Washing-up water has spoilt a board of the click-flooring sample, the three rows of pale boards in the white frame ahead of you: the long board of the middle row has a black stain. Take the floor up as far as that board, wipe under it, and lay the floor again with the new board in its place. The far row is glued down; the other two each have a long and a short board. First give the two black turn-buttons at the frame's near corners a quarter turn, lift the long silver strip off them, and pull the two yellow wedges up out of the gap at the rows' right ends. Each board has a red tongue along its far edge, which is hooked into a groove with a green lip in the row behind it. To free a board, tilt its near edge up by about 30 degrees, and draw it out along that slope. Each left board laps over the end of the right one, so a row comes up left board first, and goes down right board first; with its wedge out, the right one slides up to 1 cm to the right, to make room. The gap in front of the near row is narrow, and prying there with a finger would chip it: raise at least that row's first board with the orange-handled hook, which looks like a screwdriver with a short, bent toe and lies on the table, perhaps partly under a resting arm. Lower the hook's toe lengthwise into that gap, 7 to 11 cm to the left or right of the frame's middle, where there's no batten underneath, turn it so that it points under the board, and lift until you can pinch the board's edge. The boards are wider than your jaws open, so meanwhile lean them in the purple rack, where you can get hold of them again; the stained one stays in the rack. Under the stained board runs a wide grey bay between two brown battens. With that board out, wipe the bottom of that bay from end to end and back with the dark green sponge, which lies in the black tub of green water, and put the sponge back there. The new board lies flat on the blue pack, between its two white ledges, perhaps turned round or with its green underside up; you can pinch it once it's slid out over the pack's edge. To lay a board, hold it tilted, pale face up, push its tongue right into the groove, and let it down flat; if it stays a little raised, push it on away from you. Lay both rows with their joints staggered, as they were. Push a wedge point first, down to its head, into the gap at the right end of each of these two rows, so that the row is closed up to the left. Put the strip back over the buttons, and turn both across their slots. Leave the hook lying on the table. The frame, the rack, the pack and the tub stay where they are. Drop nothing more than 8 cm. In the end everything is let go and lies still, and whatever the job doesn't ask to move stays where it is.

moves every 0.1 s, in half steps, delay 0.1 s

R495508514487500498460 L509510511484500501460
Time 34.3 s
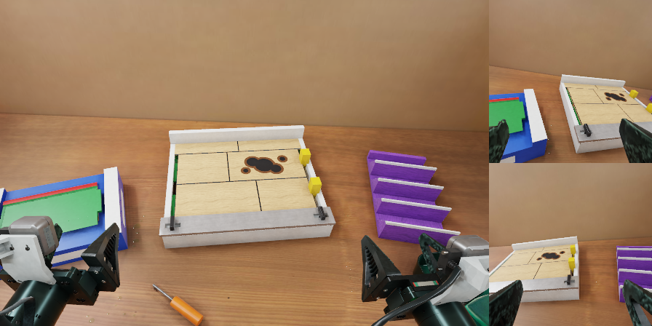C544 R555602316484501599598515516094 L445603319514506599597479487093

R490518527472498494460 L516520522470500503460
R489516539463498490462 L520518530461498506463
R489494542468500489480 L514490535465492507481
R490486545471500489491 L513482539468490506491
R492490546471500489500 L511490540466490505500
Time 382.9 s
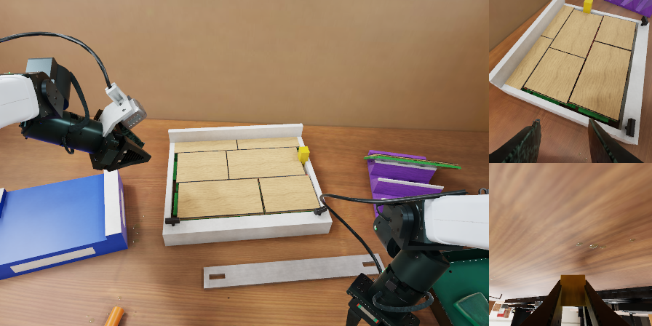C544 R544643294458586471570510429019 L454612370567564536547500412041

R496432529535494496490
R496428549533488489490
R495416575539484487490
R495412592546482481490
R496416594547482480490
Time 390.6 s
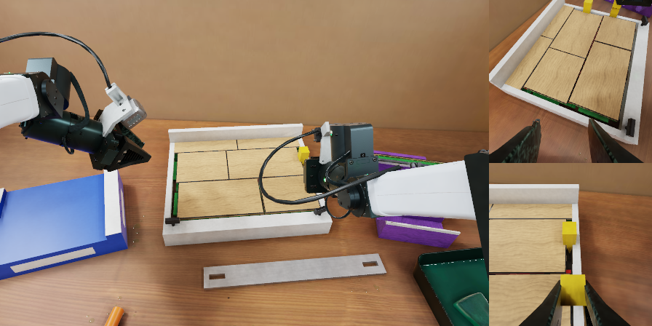C544 R542628378492559580599500510020 L454612370567564536547500412041

R501502496
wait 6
R498508496
R495516496
R492524497
R492530497
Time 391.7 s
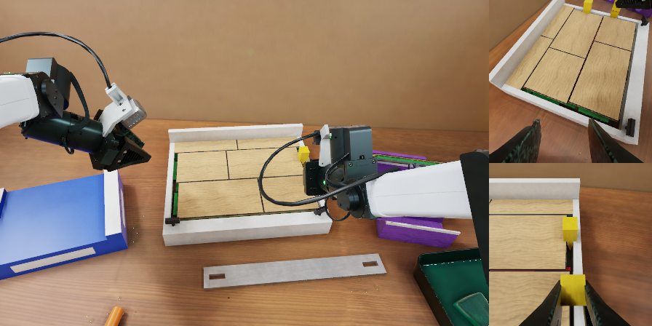C544 R542630377492559580599500510020 L454612370567564536547500412041

R494532498
R495534496
R498536496
R499536494
R499538494
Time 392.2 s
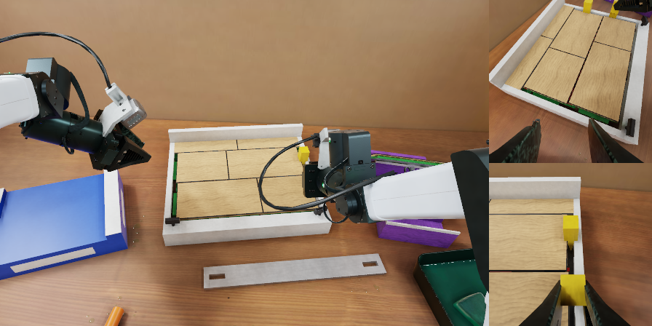C544 R541631378491558581599501511020 L454612370567564536547500412041

R499540494
R499542494
R500536493
R500530493
R502524494
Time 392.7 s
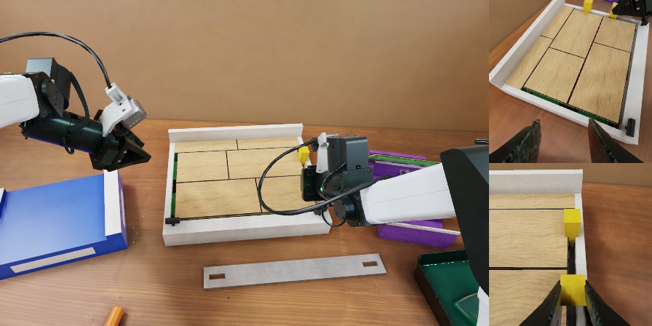C544 R541635378491559580599501511020 L454612370567564536547500412041

R502516497
R501514498
R501514498
R501514498
R501514496
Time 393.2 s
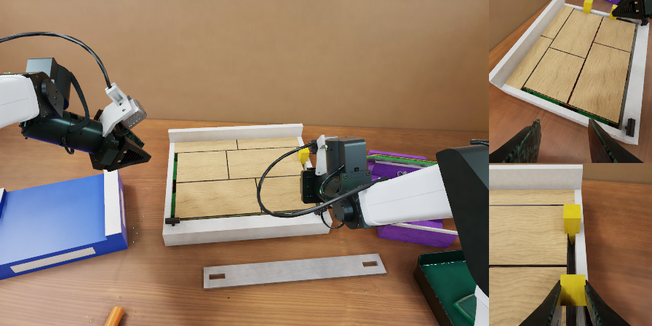C544 R541635378491559581599500510020 L454612370567564536547500412041

R501512496
R501512496
R501512496
R501510496497498500521 L515494483499504509528
R502506494497498500521 L531486468495508516528
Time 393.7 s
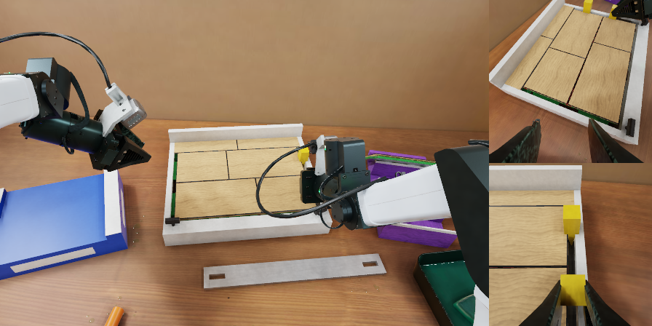C544 R541635378492558581600500510020 L454612370567564536547500412041

R501498496498498499514 L545486449494512528513
R498478503 L556482440496516536500
R498478503 L537488455499512529500
R498478503 L532504456496510532500
R498478503 L533518447493510537500
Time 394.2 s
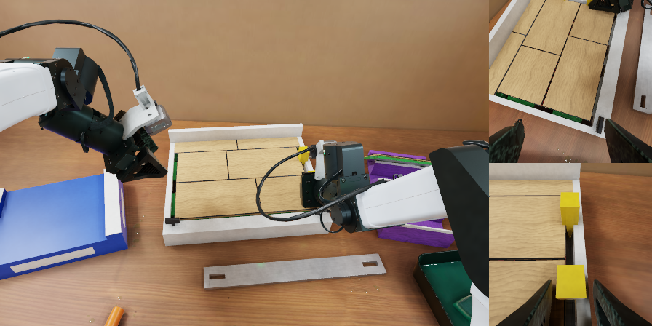C544 R542638377493560579600499509039 L463609360560576527540501408068

R498478503 L528516454495508531500
R498462496 L531514454496510532500
R498448489 L533520447493510534500
R499442492 L525520456493506530500
R497430490508496503500 L528526454495506531500
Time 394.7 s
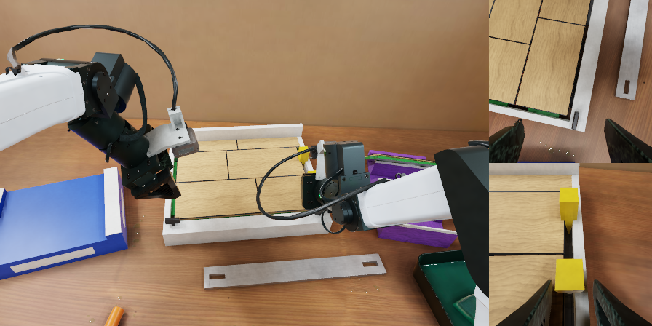C544 R542638376494562578600499509039 L470613351547586518531503405068

R494414491510496503500 L529530450494506533500
R494410495514496505500 L525526456493504530500
R490406503518496506500 L526530454493506530500
R492414501516496505500 L527538453494506533500
R492422501514496505500 L524538453495506531500
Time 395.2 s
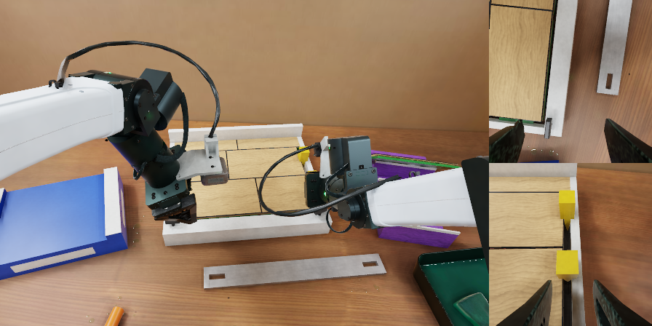C544 R543634372494564576600499509039 L478618342533594510522503403068

R489428505514496505500 L526544454494504533500
R490434507515496503500 L524552453493504534500
R489436509516496505500 L522554456492504531500
R498426499511484498529 L518566459489502532500
R504418488503470492529 L517572460489502532500
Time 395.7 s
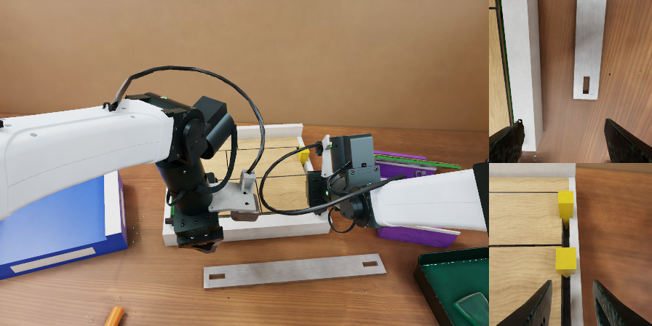C544 R543633370495566575600498509046 L488625331516599505513503401068

R506408482502458487514 L513566465492502529500
R505400489505450486500 L510558470494502525500
R500396497509446487500 L499538487497498518500
R497396498511442485500 L496528495499496512500
R496404495511442485500 L493520500500496510500
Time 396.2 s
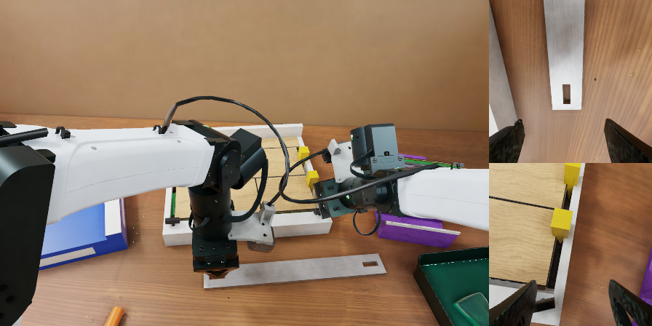C544 R548632361489579561595491529067 L491633325504600500509500400068

R498408496511440485500 L494518498500498507500
R501412496511442485500 L494518498500500507500
R501414496511442485500 L495518496498500506500
R502418494511442485500 L497516498498500506500
R504422495512442487500 L498510499
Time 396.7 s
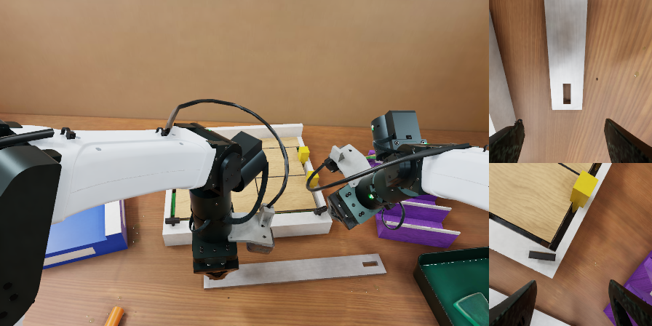C544 R552630353483588544581487557067 L491635325502600500510500401068

R505430496511442485500 L500504500
R506438495509442487500
R508446496508442486500
R509458494505444486500
R510470493503444485500
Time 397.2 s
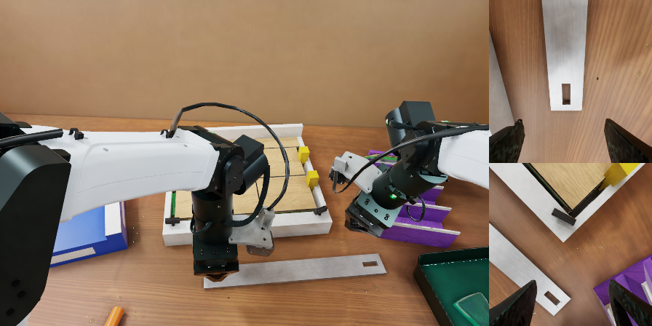C544 R556627346482594530560486578067 L490636324500600500510500401068

R513476492502446484500
R519482491500446483500
R522484494500448483500
R523490492500448483500
R523492492499448482500
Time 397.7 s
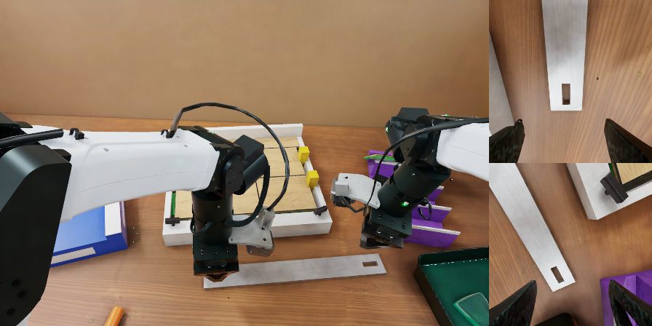C544 R559631338487598511529493595067 L490636324500600500510500401068

R516484502504462488500
R514486505505466489500
R511486505506468492500
R507492500503470492500
R504494498502474494500
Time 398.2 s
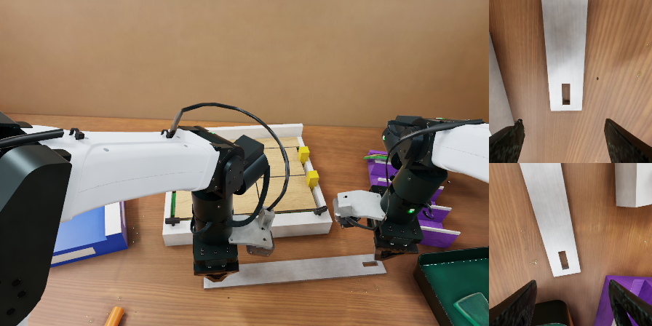C544 R563634334495600504507497600067 L490636324500600500510500401068

R502494497501478496500
R504498495500482497500
R501498496501482498500
R499498494501482498500
R500498497501482498500
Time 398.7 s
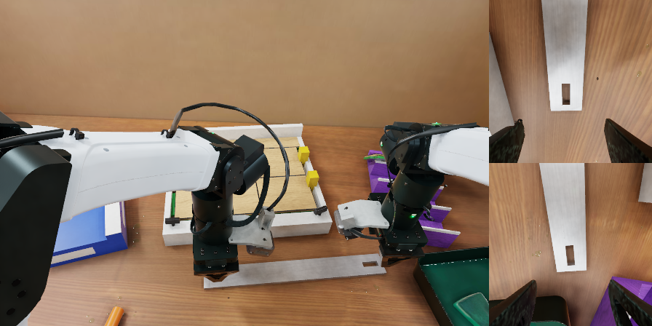C544 R565636332500600500497500600067 L490636324500600500510500401068

R496494502503486500500
R493490507506490502500
R490486510506492505500
R489484512506492505500
R489484512508494506500
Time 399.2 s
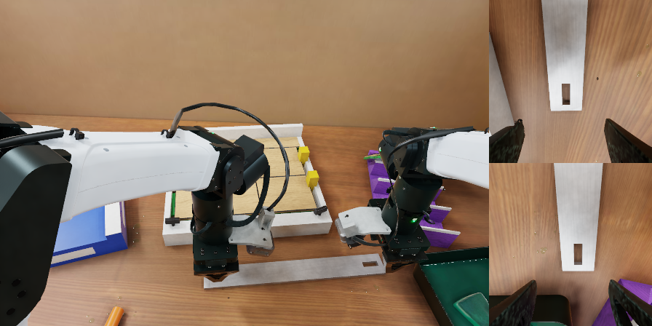C544 R566638330502600497493503600067 L490636324500600500510500401068

R488484513508494506500
R489484512508496506500
R492484511508496503500
R492484511508498503500
R493484510508498503500
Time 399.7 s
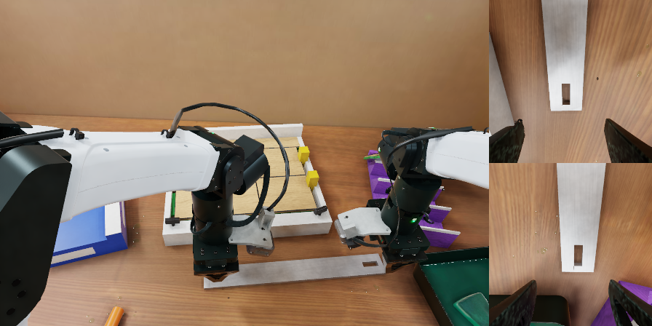C544 R566638330502600497490503599067 L490636324500600500510500401068

R496484509506500502500
R497488508
R500492507
R499496504
R500496503
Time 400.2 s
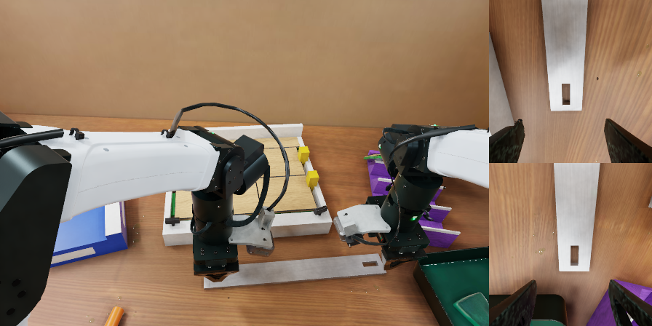C544 R565636331501600499490501599067 L490636324500600500510500401068

hold
hold
hold
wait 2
R491486516500498500468
R480470530500494500468
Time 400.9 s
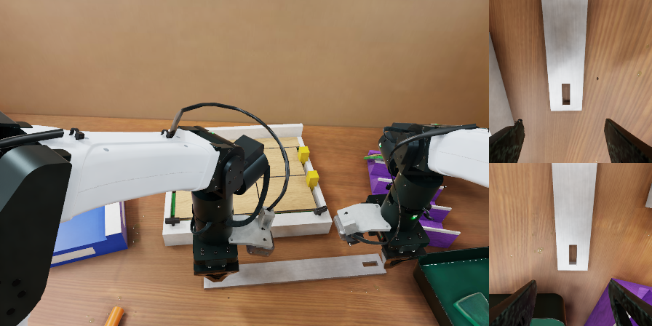C544 R565636332501600500490500599067 L490636324500600500510500401068

R467464545499488502484
R458478548494486501500
R459496542490486500500
R452508542488486499500
R449512547490484500500
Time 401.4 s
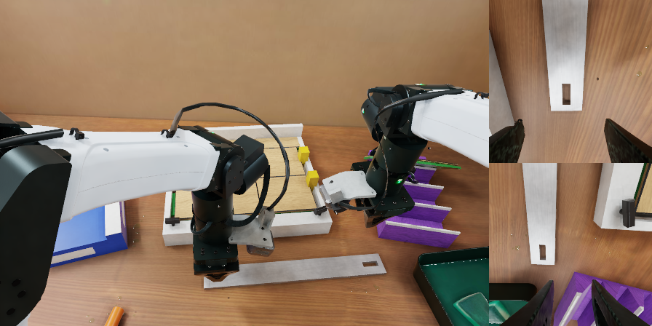C544 R558626342501600505482495598036 L490636325500600500510500401068

R456518537491486499500
R454528533491486499500
R454534529488486499500
R465538521488490499500
R472544512488492499500
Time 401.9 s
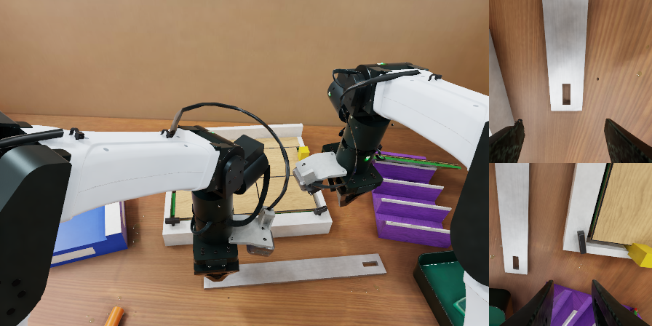C544 R546624353500600506471494596036 L490636325500600500510500401068

R476546510490492497500
R483542507490494497500
R489550502490494497500
R497554498490498497500
R501556496490498497500
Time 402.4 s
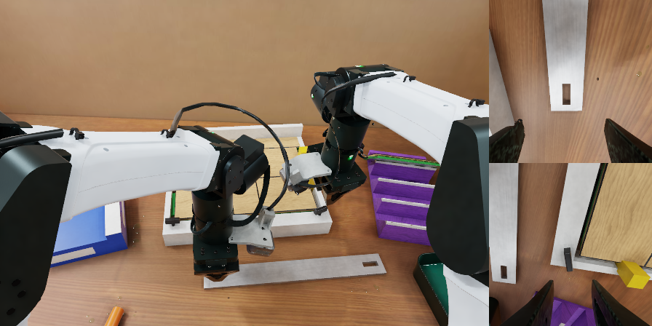C544 R542627356500600505468495594036 L490636325500600500510500401068

R501554491488498496500
R503558485485498497500
R503562482485498497500
R504566481485498497500
R505566479484498495500
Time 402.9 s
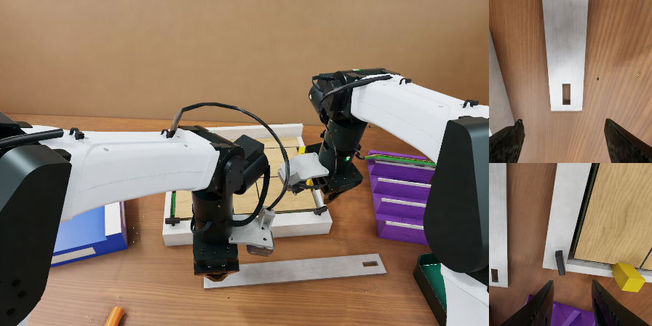C544 R541629358499600507467493594036 L490636325500600500510500401068

R505564479484498495500
R504560481485498497500
R505554479485498497500
R505550479485498497500
R505548479485498497500
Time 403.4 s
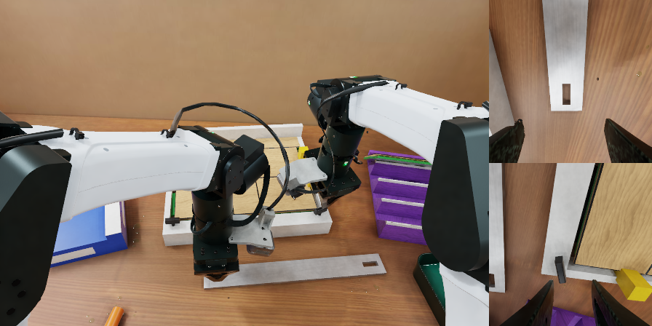C544 R541631357499600507467493594036 L490636325500600500510500401068

R505548479485498497500
R504548481485498497500
R505540484487498498500
R503522492494500498500
R502506497
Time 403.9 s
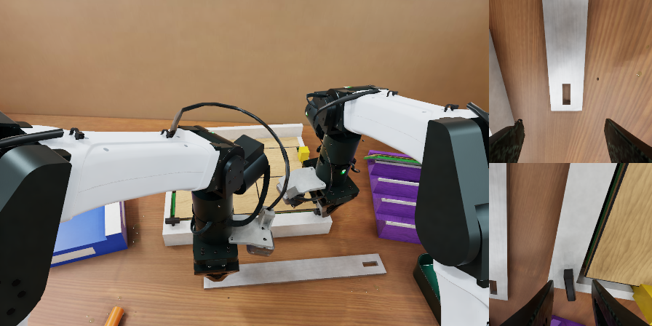C544 R542636355500600501467499594036 L490636325500600500510500401068

hold
hold
hold
hold
R502498501500500500470
R500498500500500500470
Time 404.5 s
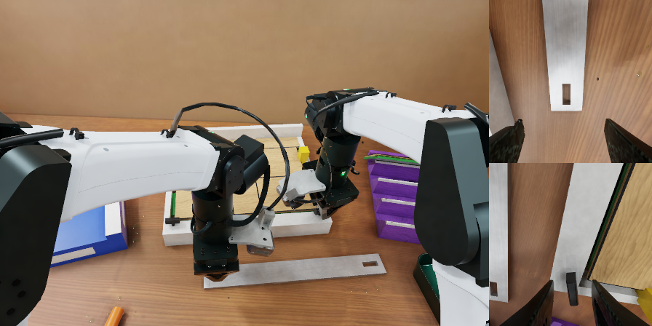C544 R542637355501600501467500594036 L490636325500600500510500401068

R500498500500500500488
hold
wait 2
R502498501500514500500
R500498503500528500500
R500498503500540500500
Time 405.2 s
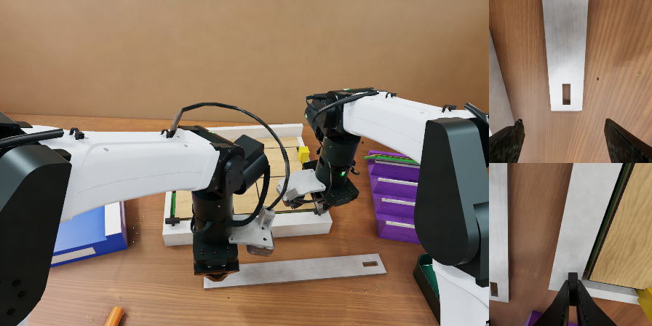C544 R542637355501600500468500595008 L490636325500600500510500401068

R499498504502546501500
R499498504502534501500
R500498503500522500500
R502498501500514500500
R499498504502508501500
